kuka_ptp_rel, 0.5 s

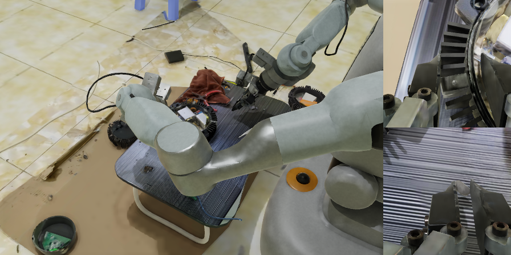R joints 1 36 -68 124 107 -8 65, 410 -128 48, 54 8 -84, 13 -99 -1, 10. L joints -10 -57 60 -65 -45 15 45, 585 15 53, 11 -66 -74, -99 -17 0, 26. Camera 45 788 938, 35 -61 -71, -86 -51 1

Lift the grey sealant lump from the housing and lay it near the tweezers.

R: PTP_REL {A1 -4.43, A2 0.40, A3 0.82, A4 -2.80, A5 -3.77, A6 0.44, A7 -2.01}
R: GRIP(23.6)
L: PTP_REL {A1 -1.86, A2 -4.94, A3 1.81, A4 8.04, A5 2.36, A6 -6.56, A7 8.18}
L: GRIP(38.2)
